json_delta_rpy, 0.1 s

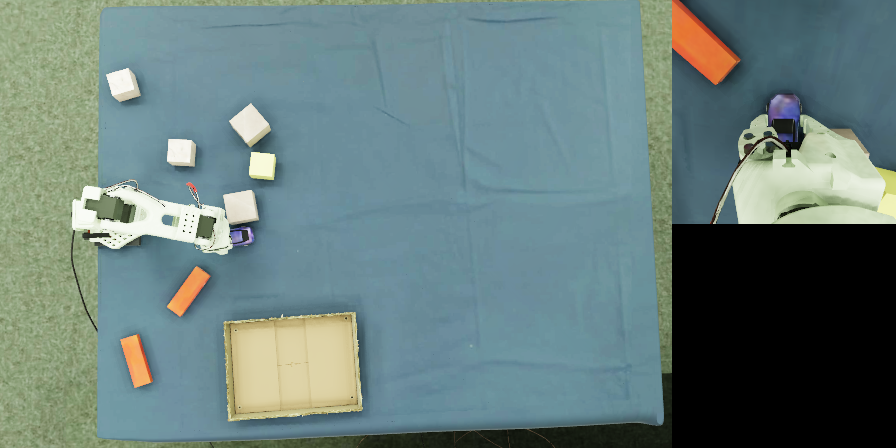R 170 -41 20, 1 0 -100, -16 99 0, 30. Camera 343 -103 1113, 3 8 -100, 100 -2 2

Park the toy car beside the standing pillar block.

{"arm": {"position": {"x": 0.5, "y": -0.3, "z": 0.9}, "rotation": {"roll": 0.0, "pitch": 0.1, "yaw": 0.1}, "grip": 0.39}}
